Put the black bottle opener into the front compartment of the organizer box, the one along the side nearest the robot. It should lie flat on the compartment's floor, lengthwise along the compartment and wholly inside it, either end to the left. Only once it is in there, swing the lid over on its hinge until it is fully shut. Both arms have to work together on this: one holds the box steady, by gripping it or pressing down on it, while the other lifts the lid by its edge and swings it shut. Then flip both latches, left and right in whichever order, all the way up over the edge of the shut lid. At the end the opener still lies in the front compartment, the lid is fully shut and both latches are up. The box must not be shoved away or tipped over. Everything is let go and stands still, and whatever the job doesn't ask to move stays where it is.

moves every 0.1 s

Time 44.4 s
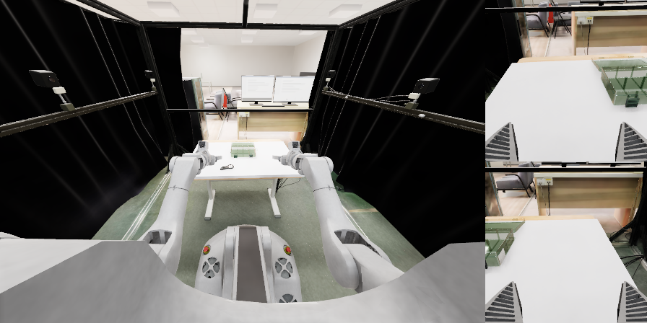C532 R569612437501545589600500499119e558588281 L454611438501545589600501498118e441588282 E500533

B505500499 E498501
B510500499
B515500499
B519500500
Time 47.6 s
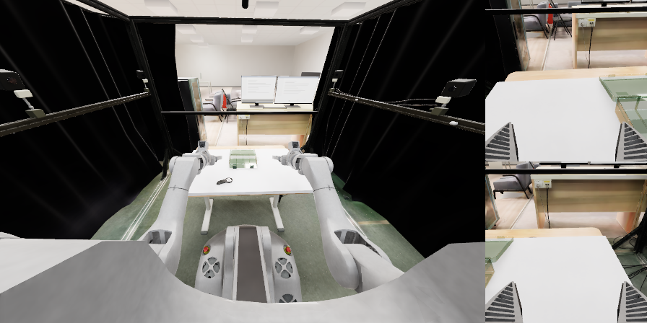C534 R561616440500545589600500500119e550592284 L446616440501545589600501499118e434592284 E500533

B522500500
B522501500
B522501500
B522501500
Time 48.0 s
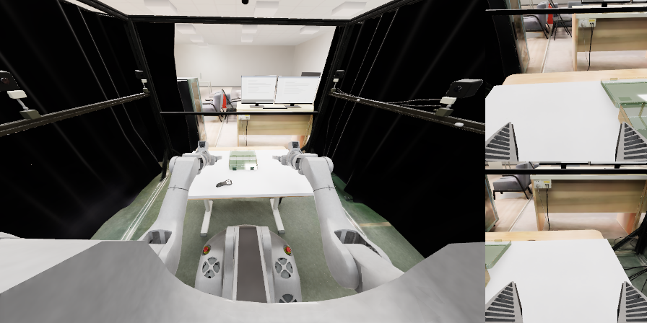C533 R565615439500545589600500500119e556591283 L450615439500545589600501499118e439591282 E500533

B522501500
B522501500
B522501499
B522501500
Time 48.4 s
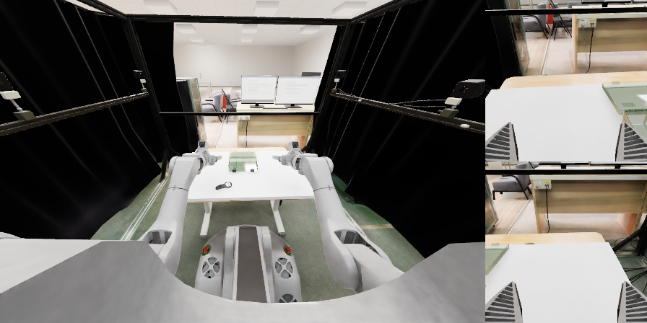C533 R565616439500545589600500500119e554592283 L450616439501545589600501499118e438592283 E500533

B522501500
B523501500
B523501500
B523501500
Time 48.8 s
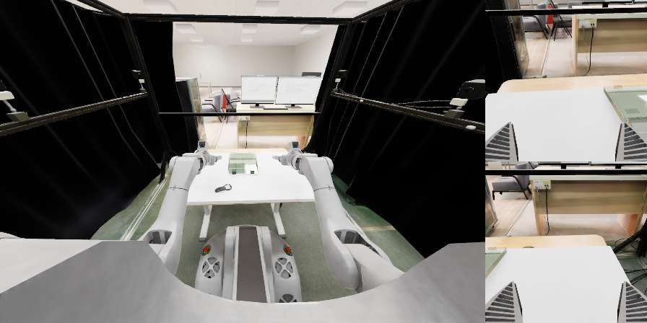C535 R562620436500545589600500500119e553596280 L447620436500545589600501499118e437596279 E500533

B522501500
B522501500
B522501500
B522501500
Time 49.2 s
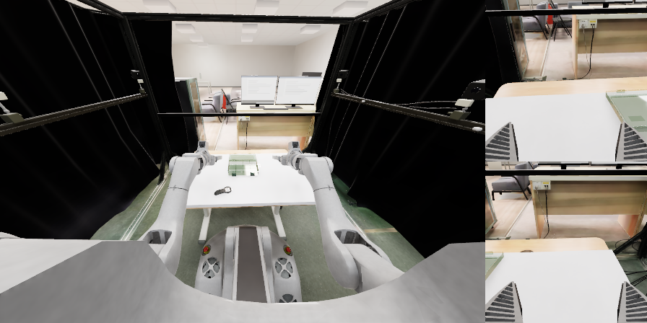C534 R564613434501545589600500499119e553589278 L449613435501545589600501498118e436589279 E500533

B522501500
B522501500
B522501500
B522501500
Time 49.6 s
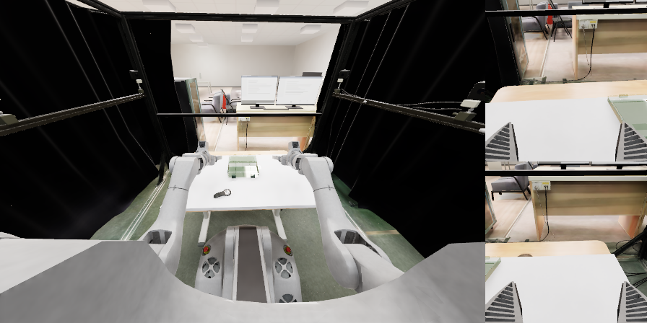C534 R566616441501545589600500499119e554592285 L451616442501545589600501498118e438592285 E500533

B522501500
B522501500
B523501500
B523501500
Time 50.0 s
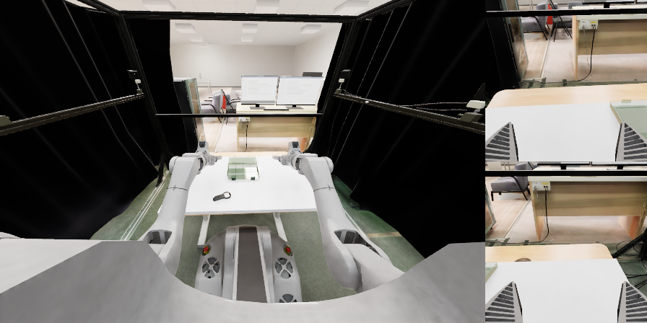C533 R563614440501545589600500499119e552590284 L448614440501545589600501498118e435590284 E500533

B523501500
B522501500
B522501500
B522501500
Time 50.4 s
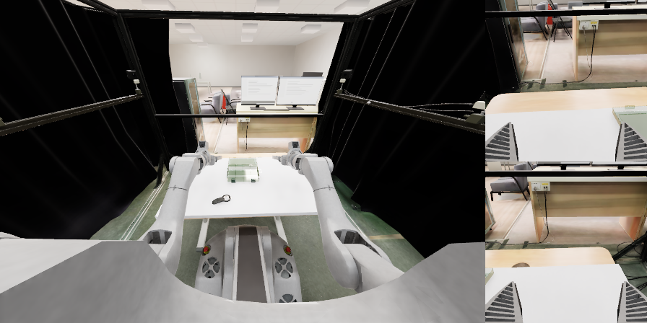C533 R563616438500545589600500500119e553592282 L448616438501545589600501499118e436592281 E500533

B522501500
B522501500
B522501500
B522501500
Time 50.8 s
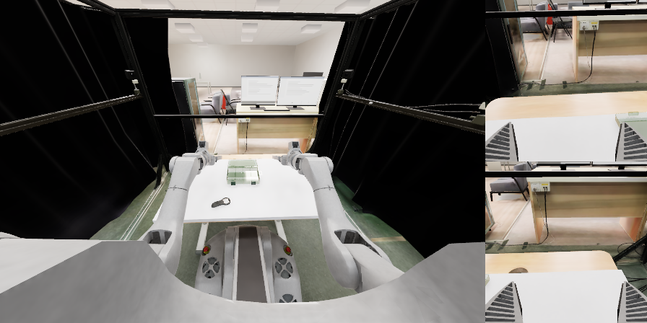C533 R565614443501545589600500499119e554590287 L449614443501545589600501499118e438590287 E500533

B522501500
B522501500
B522501500
B523501500
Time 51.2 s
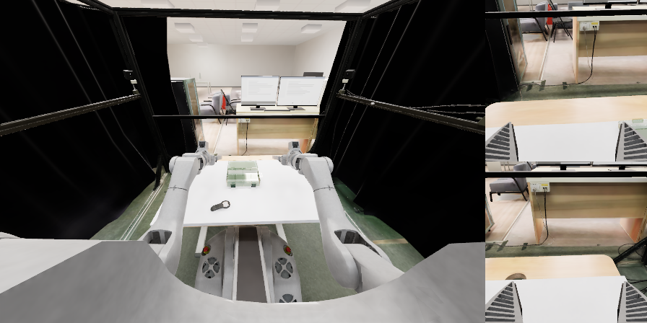C533 R566612440501545589600500499119e554588284 L450612441501545589600501498118e437588285 E500533

B523501500
B523501500
B522501500
B522501500
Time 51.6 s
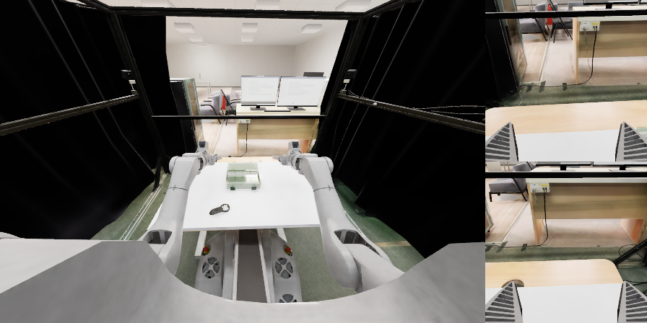C533 R569614440500545589600500500119e559590284 L454614439500545589600501499118e442590283 E500533

B522501500
B522501500
B522501500
B522501500
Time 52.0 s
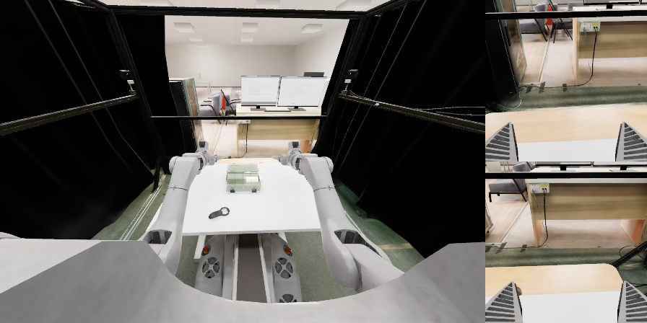C533 R565613437501545589600500499119e553589281 L449613438501545589600501498118e437589282 E500533

B522501500
B522501500
B522501500
B522501500
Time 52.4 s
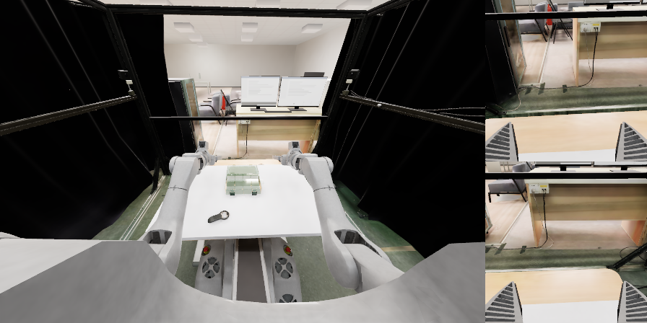C534 R566616439500545589600500500119e556592283 L450615439500545589600501499118e439592282 E500533

B523501500
B523501500
B523501500
B522501500
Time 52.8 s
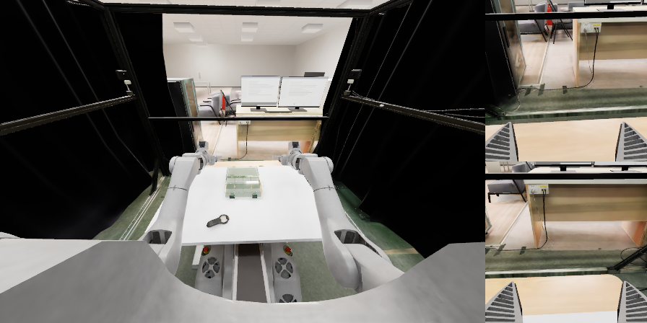C533 R567616439499545589600500501119e558592283 L452616438500545589600501500118e442592281 E500533

B517501500
B512501500
B507501500
hold
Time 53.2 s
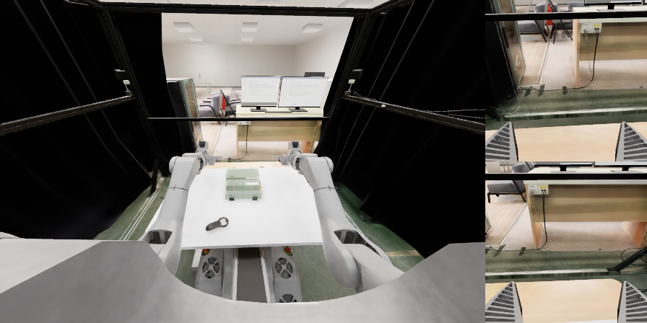C533 R565613439501545589600500499119e554589283 L450613440501545589600501498118e438589283 E500533

hold
hold
hold
R493499492499495498460
R486499484497491496460
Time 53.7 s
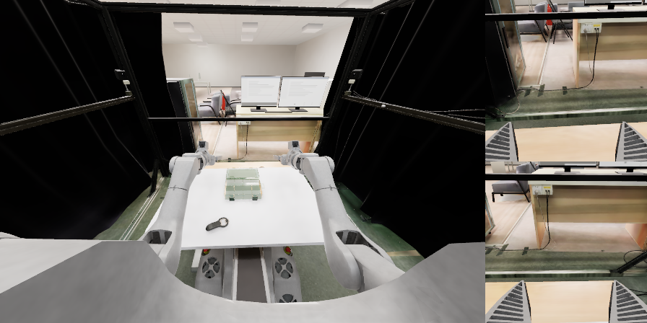C533 R563612438498546589600498504086e557590282 L450613440501545589600501498118e438589283 E500533

R475502468494484492460
R466502458493478490478
R466503452492476488488
R466503450492475487500
